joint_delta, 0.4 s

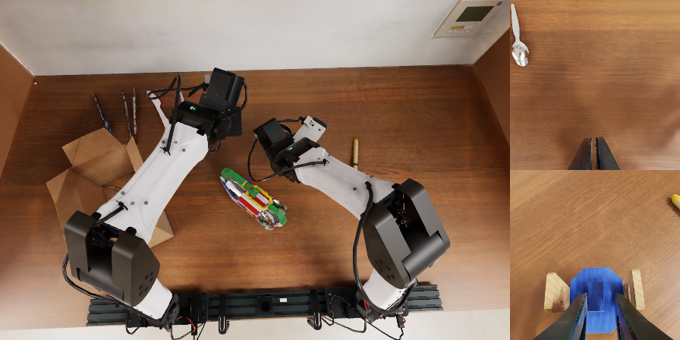R joints 33 110 73 -32 43 64, 409 -123 101, 58 -43 -69, -62 -78 -3, 19. L joints -25 104 91 -45 -15 -21, 442 101 189, 55 2 -83, 2 -100 -1, 4. Camera 67 31 793, 36 -2 -93, -3 -100 0

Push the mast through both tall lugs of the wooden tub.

R538479518446518556499 L500500500500500500501
